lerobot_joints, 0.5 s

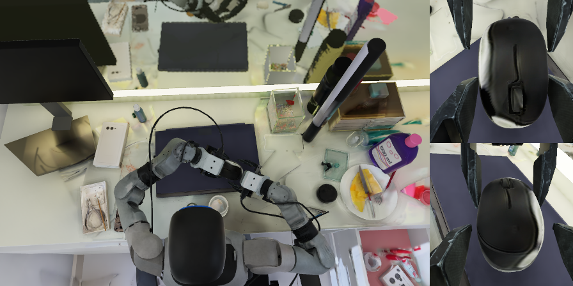R joints 4 -56 -5 -42 32 23 36, 247 -97 110, 54 76 -36, 84 -44 32, 69. L joints -73 38 -49 -4 -20 25 -68, 266 -59 108, -12 -73 -68, -84 43 -31, 55. Camera -11 -30 1036, 36 -1 -93, -3 -100 -1
{"right_j1.pos": 4.2, "right_j2.pos": -55.7, "right_j3.pos": -5.4, "right_j4.pos": -42.5, "right_j5.pos": 31.8, "right_j6.pos": 22.9, "right_j7.pos": 35.8, "right_grip.pos": 84, "left_j1.pos": -72.7, "left_j2.pos": 37.8, "left_j3.pos": -48.8, "left_j4.pos": -4.3, "left_j5.pos": -20.4, "left_j6.pos": 24.5, "left_j7.pos": -68.3, "left_grip.pos": 67}

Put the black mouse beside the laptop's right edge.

{"right_j1.pos": 4.2, "right_j2.pos": -56.0, "right_j3.pos": -4.8, "right_j4.pos": -42.6, "right_j5.pos": 31.4, "right_j6.pos": 23.0, "right_j7.pos": 35.6, "right_grip.pos": 18, "left_j1.pos": -72.7, "left_j2.pos": 37.9, "left_j3.pos": -48.8, "left_j4.pos": -4.3, "left_j5.pos": -20.3, "left_j6.pos": 24.6, "left_j7.pos": -68.3, "left_grip.pos": 17}
